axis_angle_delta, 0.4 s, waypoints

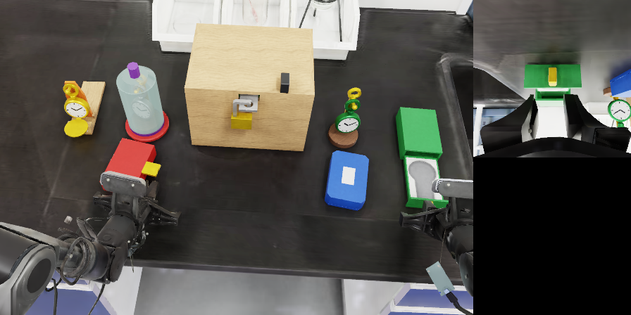R 447 -357 63, 79 -4 -61, 5 100 0, 25. L 477 186 22, 89 -17 -43, 19 98 0, 0. Camera 17 -17 816, 56 4 -82, 7 -100 0

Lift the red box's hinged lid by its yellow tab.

right position: 0.0 0.0 0.0; rotation: -0.08 -0.98 0.16 0.1; gripper: 2.5
left position: 1.9 -0.4 -0.3; rotation: -0.03 -0.96 -0.28 1.1
